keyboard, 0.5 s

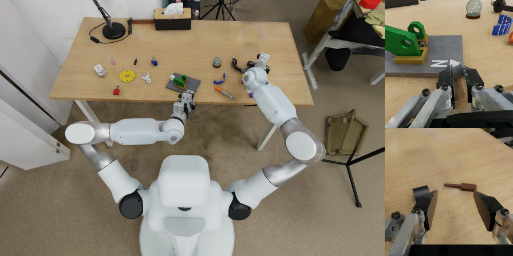R 384 809 829, 38 50 78, 90 -1 -43, 49. L 4 858 666, 26 33 90, 96 0 -28, 9. Camera 877, 1 88 48, 100 -1 0

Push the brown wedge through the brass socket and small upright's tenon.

R> d27 f24 w8 e6 L> x1
